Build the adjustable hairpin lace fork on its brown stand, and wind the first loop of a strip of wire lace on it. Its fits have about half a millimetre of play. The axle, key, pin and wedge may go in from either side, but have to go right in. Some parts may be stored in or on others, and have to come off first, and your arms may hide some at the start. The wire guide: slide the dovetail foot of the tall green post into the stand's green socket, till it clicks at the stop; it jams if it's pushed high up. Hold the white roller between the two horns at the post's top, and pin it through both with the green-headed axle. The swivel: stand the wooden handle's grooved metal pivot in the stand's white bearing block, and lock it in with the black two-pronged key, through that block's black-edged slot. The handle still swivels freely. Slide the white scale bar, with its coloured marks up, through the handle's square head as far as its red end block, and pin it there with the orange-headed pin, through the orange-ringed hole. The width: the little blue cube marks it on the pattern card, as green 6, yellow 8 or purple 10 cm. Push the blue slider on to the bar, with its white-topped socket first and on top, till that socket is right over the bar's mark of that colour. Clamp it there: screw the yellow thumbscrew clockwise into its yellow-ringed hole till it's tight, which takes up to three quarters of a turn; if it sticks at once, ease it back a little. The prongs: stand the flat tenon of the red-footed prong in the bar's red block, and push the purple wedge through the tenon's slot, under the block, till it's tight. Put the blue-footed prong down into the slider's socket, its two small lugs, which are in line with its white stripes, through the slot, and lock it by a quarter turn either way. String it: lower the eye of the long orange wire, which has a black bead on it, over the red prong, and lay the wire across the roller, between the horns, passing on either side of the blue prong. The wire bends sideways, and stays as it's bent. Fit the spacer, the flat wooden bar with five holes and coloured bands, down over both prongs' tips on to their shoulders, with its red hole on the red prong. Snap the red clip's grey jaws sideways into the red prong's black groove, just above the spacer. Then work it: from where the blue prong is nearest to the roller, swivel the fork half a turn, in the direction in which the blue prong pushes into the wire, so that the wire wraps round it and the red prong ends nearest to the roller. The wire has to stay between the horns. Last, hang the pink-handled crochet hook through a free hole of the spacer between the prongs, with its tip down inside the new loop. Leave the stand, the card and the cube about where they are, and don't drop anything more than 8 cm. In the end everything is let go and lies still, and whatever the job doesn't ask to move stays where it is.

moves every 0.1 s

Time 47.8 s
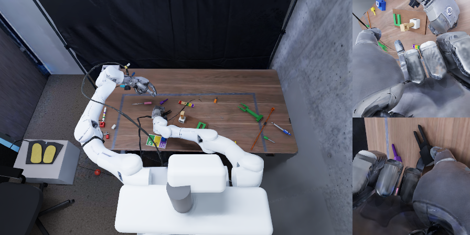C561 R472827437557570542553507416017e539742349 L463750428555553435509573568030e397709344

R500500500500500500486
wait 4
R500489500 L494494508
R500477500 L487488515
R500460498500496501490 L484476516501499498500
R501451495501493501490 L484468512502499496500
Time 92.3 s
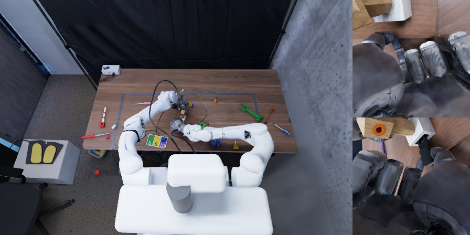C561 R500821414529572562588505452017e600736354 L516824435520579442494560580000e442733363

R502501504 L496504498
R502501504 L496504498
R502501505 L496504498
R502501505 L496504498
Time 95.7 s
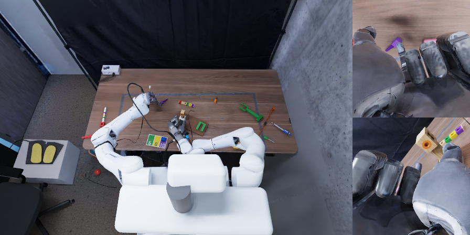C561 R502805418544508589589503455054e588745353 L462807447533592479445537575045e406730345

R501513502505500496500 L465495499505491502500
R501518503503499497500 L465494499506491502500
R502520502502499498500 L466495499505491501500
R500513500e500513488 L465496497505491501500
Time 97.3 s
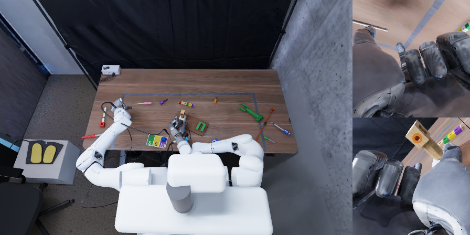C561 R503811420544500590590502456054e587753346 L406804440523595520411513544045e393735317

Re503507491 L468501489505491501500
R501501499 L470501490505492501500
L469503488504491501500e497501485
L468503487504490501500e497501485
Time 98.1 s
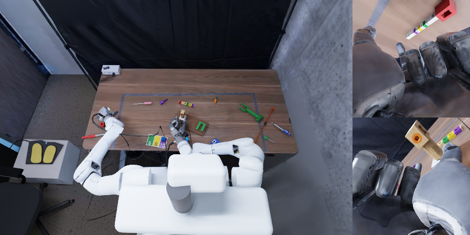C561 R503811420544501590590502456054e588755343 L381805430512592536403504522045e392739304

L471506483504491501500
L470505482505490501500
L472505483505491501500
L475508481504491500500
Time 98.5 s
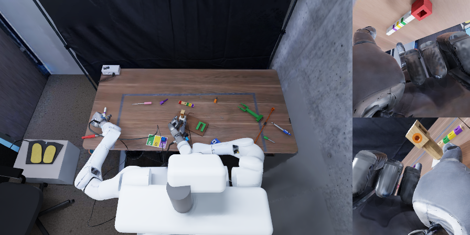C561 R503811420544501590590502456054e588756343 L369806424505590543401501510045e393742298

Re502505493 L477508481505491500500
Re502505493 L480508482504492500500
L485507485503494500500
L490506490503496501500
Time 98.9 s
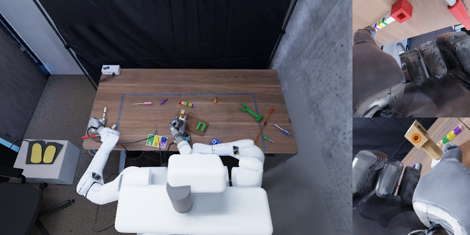C561 R503811420544501590590502456055e589757341 L362809417500588547400499501045e395746293

L493507493502497501500
L495508494502497500500
L496505496502497500500
L497504496
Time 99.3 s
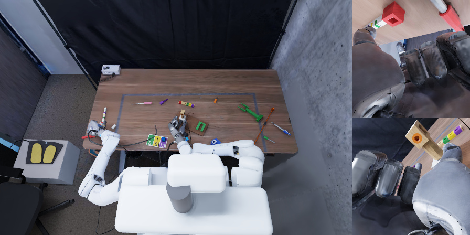C561 R503811420544500590590502456055e589757341 L360813415498587548400499498045e397748291

Re501504494 L496503497502498500500e509512495
Re501505494 L495503497502498500500e511513495
L498506496502497499500
L499504498
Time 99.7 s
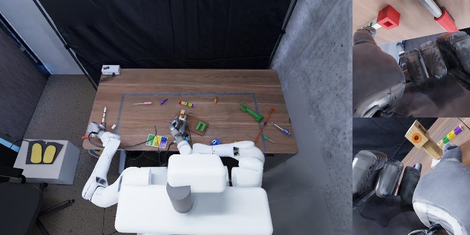C561 R503811420544501590590502456055e589758340 L359815413496587549400498496045e399751289

L499499501
L499497502
L499496502
L499496502
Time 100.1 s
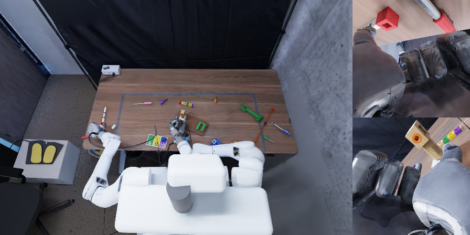C561 R503811420544500590590502456055e589758340 L359815413496587549400498495045e400752289

L499496503
L499497503
L500497502
L499498501
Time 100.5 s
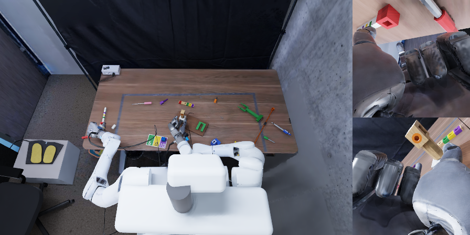C561 R503811420544500590590502456055e589758340 L359814413496586550400498495045e400752289

hold
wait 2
R502508504 L500510503500500500495
R503514507 L500518506500500499495
R504514506 L502521505
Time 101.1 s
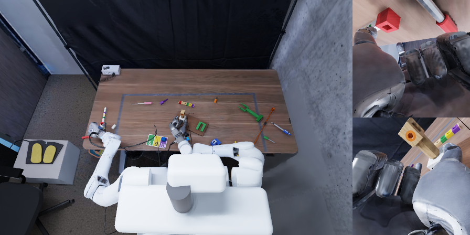C561 R504814422544500590590502456055e588758339 L358818414496586551400499495043e401753291

R502511505499501499500 L501517504
R501510504 L501513504
R501508504 L501512503e509509505
R501507503 L501510503e509509504
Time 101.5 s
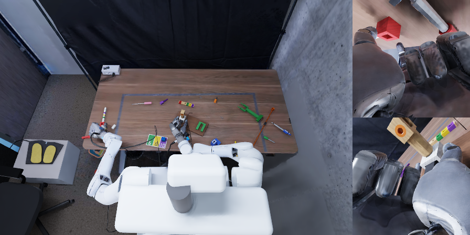C561 R505818423545501589589501455055e587759339 L358823416496586550400498495043e403755293

R501506503 L502510502
R500505502 L501509502
R500506502 L501509502
R499505502 L501508502
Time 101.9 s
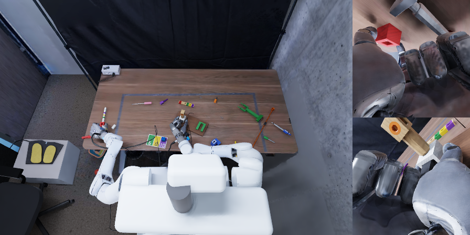C561 R505820424545500589589501455055e586760338 L358826417496586551400499495043e405757294

R500504501500500500460 L501505501499500500460
R501503500500500500460 L501503500499500500460
R500502499500500500466 L501502500500500500478
R500502499499500500466 L501502499500500500478
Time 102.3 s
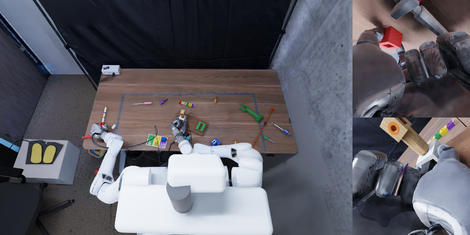C561 R505820425545500589589502455038e586760338 L359826417496586550400499495025e405757295

R500502499499500500466 L501502499500500500478
R500503499
R500504500
R500503500
R500503499
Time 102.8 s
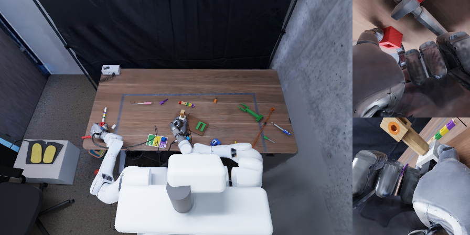C561 R505820425545500589589502455038e586760338 L359826417496586551400499495025e405757294

R500503499
R500503499
R500503499
R500503499
R500503499
R500503499
R500503499 L502489500499502500490
R500503499 L505477501499504500490
R500503499 L514469505500511501490
R500503499 L522468508501516501490
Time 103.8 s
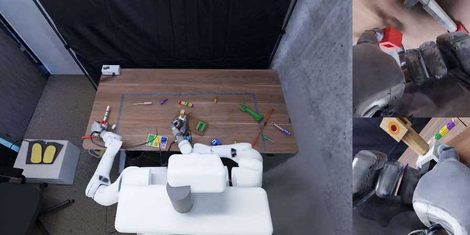C561 R505820425545500589589502455038e586760338 L363821418501587550400500502025e402754292

R500503499 L528475507501518502490
R500503499 L529479506500518502490
R500503499 L518487504500512502490
R500503499 L518486505500512502490
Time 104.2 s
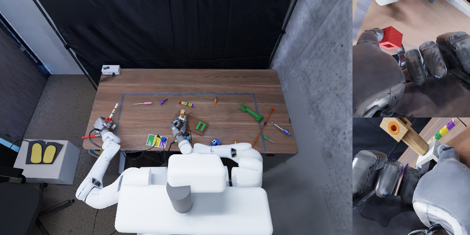C561 R505820425545500589589502455038e586760338 L375815420512587548403500525025e395745287

R500503499 L527485507500515501490
R500503499 L520486507501512501490
R500503499 L520487506501512502490
R500503499 L527488507500515501490
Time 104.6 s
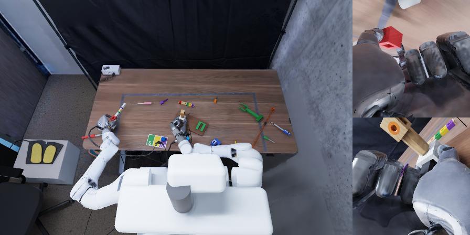C561 R505820425545500589589502455038e586760338 L385811422521587545409500542025e391739285

R500503499 L521488507500511501490
R500503499 L520488507500512502490
R500503499 L528487509501516501490
R500503499 L520489508501512501490
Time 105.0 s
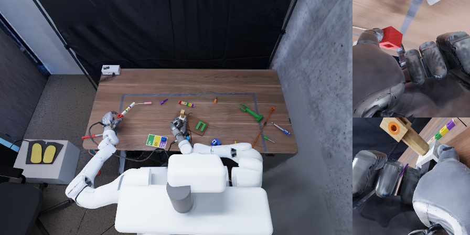C561 R505820425545500589589502455038e586760338 L395808424529587541418500557025e389735286

R500503499 L519491506500511502490
R500503499 L528491508500515501490
R500503499 L522490508501511501490e499499503
R500503499 L519490509501511501490e500501504
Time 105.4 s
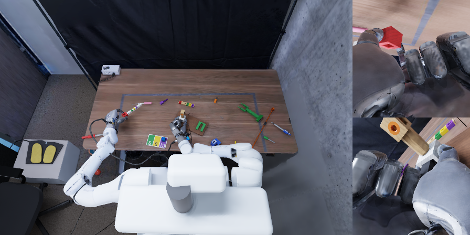C561 R505820425545500589589502455038e586760338 L405807426535587534430500571025e387732288

R500503499 L528489510501514500490
R500503499 L521489509501511500490
R500503499 L520488511501511501490
R500503499 L527489512501515501490e502505512
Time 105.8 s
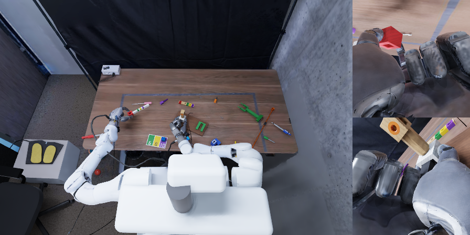C561 R505820425545500589589502455038e586760338 L415805427541587527444501583025e387732291

R500503499 L521488510502512501490e503508508
R500503499 L520487512502510500490
R500503499 L528490512501514500490
R500503499 L523489512502511500490
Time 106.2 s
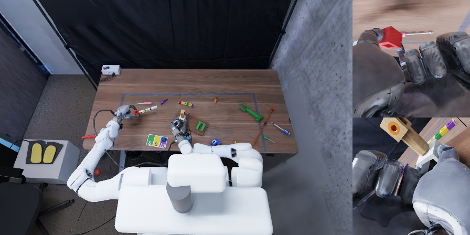C561 R505820425545500589589502455038e586760338 L426804429545587519459501591025e389735296

R500503499 L521486514503511500490
R500503499 L528488513502515500490
R500503499 L522489511501510500490
R500503499 L521487515502510500490
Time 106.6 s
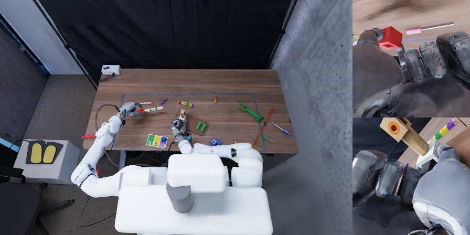C561 R505820425545500589589502455038e586760338 L434803431547587512473501596025e390737302

R500503499 L529489513502515500490
R500503499 L523490512502511499490
R500503499 L523487516502510499490
R500503499 L529490514502514500490
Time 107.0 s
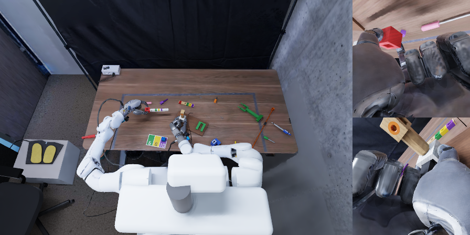C561 R505820425545500589589502455038e586760338 L445803433549587502493502600025e394740311

R500503499 L524489513502511500490
R500503499 L521488515502509499490
R500503499 L521491512502510500490
R500503499 L524493511502510500490
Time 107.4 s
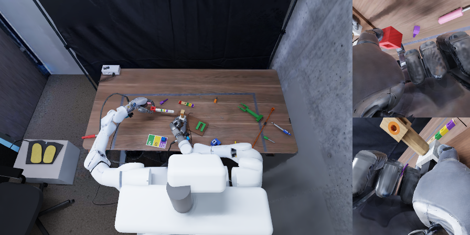C561 R505820425545500589589502455038e586760338 L453803435548587495507502600025e399743320

R500503499 L516491511502507499490
R500503499 L512492509502504499490
R500503499 L511495506501503500490
R500503499 L511496504501504500490
